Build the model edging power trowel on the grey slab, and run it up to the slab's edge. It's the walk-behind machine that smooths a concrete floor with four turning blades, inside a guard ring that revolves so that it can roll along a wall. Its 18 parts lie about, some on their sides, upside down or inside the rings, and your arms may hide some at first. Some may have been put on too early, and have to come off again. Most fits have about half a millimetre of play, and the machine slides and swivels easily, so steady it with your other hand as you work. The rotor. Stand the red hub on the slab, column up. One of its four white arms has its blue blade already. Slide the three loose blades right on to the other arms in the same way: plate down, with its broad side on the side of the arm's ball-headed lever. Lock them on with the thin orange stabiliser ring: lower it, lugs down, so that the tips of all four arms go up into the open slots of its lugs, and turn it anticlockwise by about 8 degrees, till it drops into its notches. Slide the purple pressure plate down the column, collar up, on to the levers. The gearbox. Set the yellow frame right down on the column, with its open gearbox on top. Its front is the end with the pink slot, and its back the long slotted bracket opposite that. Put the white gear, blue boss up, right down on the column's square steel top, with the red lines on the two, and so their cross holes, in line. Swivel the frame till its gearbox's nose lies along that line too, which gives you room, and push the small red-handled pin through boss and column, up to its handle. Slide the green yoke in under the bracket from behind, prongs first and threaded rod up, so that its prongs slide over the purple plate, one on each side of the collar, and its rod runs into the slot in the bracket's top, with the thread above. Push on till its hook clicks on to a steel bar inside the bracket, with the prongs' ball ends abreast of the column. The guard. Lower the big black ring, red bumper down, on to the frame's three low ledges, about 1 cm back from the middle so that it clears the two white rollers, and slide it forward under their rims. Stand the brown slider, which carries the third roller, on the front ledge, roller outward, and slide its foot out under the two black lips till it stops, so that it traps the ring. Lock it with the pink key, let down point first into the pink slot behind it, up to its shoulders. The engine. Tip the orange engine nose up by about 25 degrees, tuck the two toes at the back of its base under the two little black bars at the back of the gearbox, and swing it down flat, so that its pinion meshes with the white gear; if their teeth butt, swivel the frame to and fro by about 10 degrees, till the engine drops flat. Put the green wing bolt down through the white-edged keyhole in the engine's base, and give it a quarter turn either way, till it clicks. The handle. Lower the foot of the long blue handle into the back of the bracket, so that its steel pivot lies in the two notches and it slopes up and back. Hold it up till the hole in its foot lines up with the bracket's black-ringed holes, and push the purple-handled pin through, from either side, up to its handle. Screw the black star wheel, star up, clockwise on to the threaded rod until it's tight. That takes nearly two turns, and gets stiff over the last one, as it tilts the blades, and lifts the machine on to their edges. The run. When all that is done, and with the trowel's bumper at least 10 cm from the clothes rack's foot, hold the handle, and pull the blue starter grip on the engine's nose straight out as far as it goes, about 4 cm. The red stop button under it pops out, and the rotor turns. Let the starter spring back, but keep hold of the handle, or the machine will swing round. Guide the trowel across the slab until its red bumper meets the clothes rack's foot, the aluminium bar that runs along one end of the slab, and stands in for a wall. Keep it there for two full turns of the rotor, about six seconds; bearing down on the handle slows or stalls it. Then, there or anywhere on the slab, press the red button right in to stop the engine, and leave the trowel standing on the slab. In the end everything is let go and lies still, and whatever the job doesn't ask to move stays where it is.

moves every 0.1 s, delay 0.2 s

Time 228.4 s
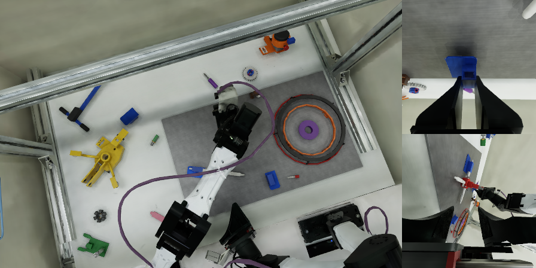C579 R525718235450540577476408532063 L519729311483572567404501473017

L504499496501497502490
L502495497502497502490
L501495498502497502490
L500495498502497502490
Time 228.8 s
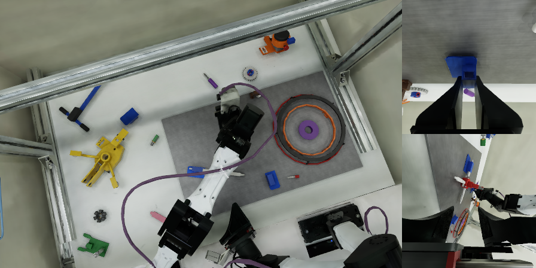C579 R525718235450540577476408532063 L520731311482573566404501473017

L501495498502497502490
L501495498501498502490
L501496499
L500497500
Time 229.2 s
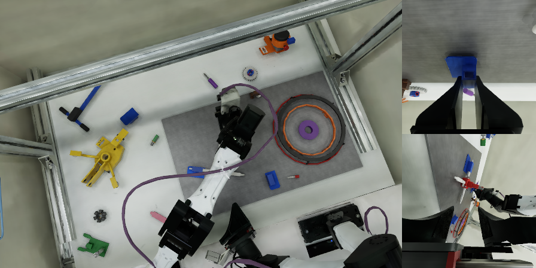C579 R525718235450540577476408532063 L521731310480572567404500472017

L498500501
L498502500
L499502500
hold
